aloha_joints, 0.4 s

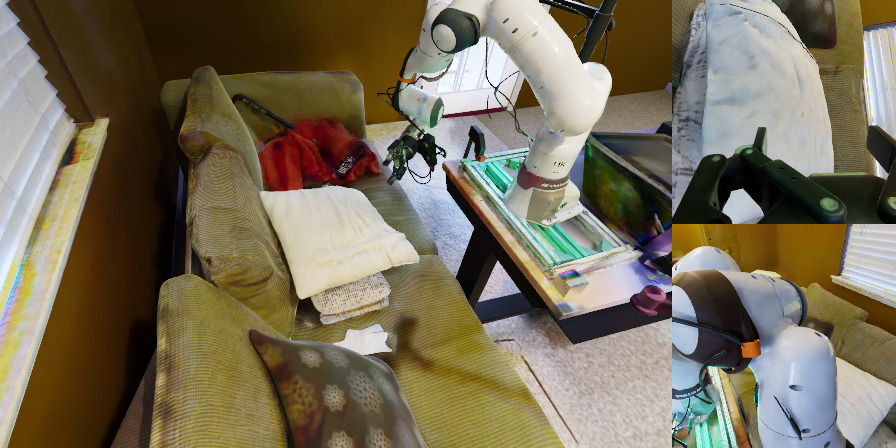R joints -49 55 -23 -116 78 85 -75, 328 -292 288, 73 63 -26, 30 6 95, 88. Camera 756 655 1065, -18 -69 -70, -97 25 0
[-0.853, 0.951, -0.400, -2.032, 1.356, 1.481, -1.303, 0.99]

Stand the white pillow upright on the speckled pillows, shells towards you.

[-0.973, 1.199, -0.321, -1.797, 1.362, 1.397, -1.393, 0.99]
